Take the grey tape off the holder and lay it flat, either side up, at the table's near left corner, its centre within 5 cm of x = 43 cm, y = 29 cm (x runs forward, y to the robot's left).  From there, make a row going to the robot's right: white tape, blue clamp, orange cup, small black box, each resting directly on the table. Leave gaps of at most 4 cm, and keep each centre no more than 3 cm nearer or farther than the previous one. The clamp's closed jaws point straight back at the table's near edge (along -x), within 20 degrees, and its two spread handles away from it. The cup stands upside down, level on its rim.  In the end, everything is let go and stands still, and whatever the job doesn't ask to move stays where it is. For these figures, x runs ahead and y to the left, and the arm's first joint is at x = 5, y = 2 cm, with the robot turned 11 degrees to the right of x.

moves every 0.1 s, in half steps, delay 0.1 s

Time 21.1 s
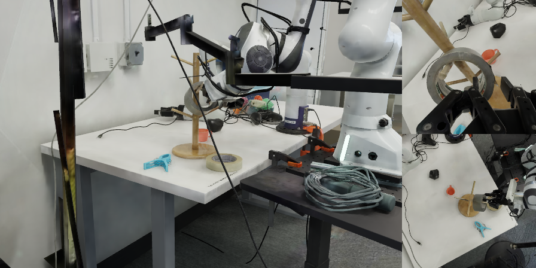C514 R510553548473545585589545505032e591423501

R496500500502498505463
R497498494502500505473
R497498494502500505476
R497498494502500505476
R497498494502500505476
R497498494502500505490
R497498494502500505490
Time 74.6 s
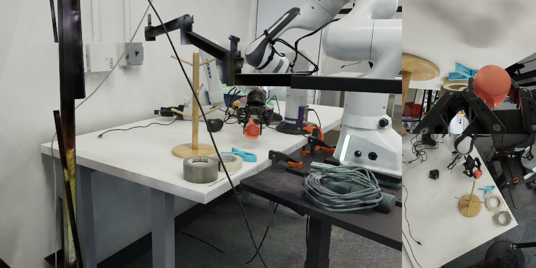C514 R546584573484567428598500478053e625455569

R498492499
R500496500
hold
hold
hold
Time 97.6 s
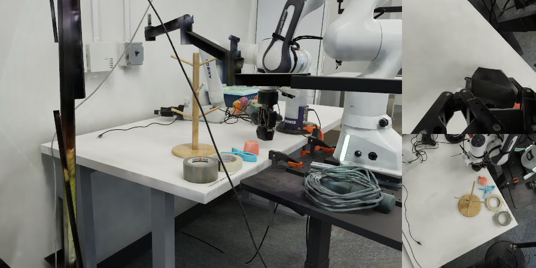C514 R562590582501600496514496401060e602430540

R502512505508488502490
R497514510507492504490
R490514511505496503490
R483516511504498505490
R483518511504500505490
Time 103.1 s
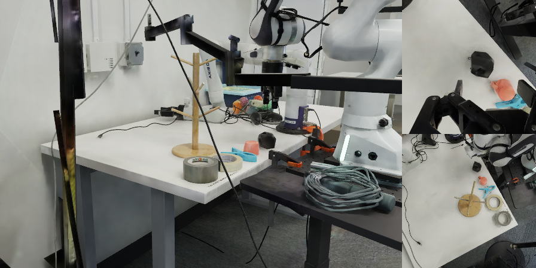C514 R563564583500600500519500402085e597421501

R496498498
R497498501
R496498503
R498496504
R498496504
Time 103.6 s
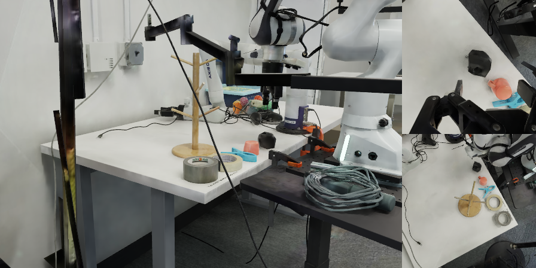C514 R562564582500600499520499402085e597421501

R500496504
R500498504
hold
hold
hold
hold
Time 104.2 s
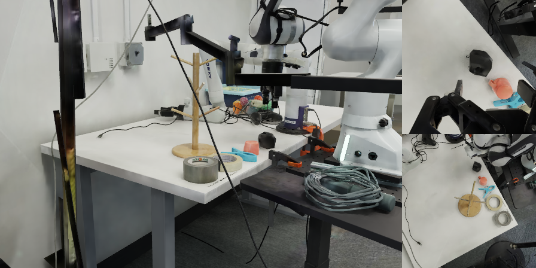C514 R562563583500600499520499402085e597421501

hold
hold
hold
hold
hold
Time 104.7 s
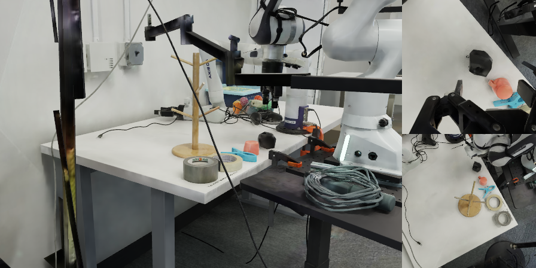C514 R562563583500600499520499402085e597421501

hold
hold
hold
hold
hold
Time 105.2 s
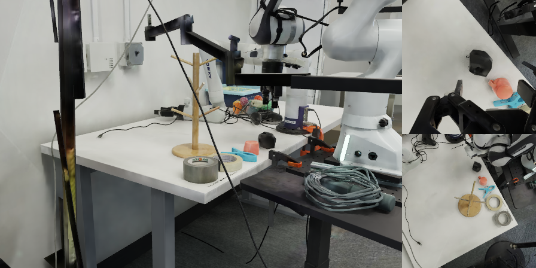C514 R562563583500600499520499402085e597421501

done
